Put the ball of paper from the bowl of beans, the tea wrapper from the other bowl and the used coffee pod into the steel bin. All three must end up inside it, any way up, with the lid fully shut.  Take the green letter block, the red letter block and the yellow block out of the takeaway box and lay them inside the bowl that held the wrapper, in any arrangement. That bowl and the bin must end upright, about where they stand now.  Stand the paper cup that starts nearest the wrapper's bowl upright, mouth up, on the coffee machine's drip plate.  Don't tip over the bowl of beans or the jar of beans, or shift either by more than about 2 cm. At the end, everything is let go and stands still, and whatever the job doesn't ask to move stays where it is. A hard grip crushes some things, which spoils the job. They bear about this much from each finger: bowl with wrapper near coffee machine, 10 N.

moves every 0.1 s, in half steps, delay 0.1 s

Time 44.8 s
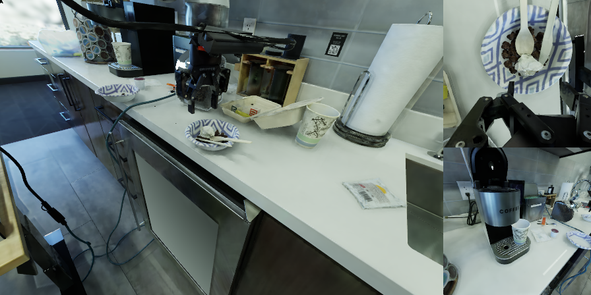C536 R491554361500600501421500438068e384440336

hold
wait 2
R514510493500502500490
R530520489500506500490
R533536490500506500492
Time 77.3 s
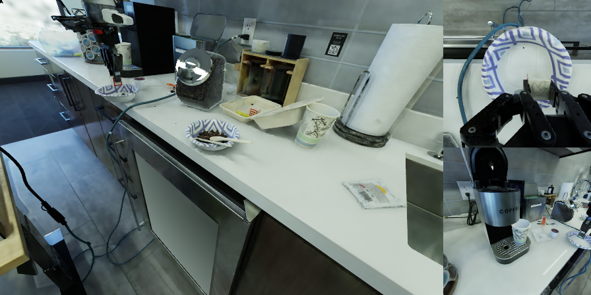C536 R403558424500600499425501566030e351428338

R506496533504506499490
R505498528
R506498524
R506498516
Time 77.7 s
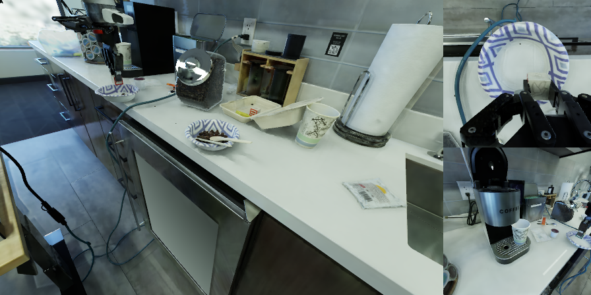C536 R403558426501600501427500568030e351429339

R506500510
hold
hold
R499498496
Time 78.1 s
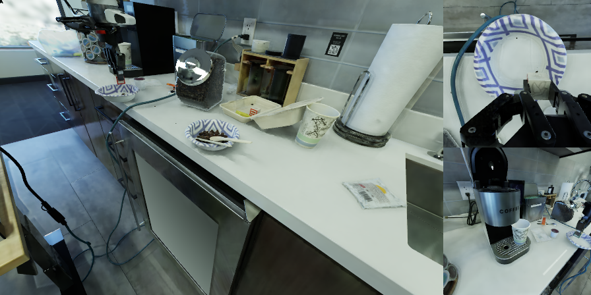C536 R404558428501600501427500569030e353429340

R500498494
R500496494
R500498494
R499498496
R499498496
R499498496
R499498496
R499498496
R499498496
R499498496
R499496496
R499496496
R499496496
hold
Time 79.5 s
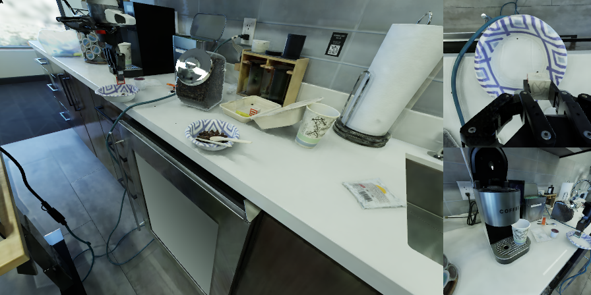C536 R404558428501600501427500568030e353429340

hold
hold
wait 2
R500516498500506500490
R502528500500514500490
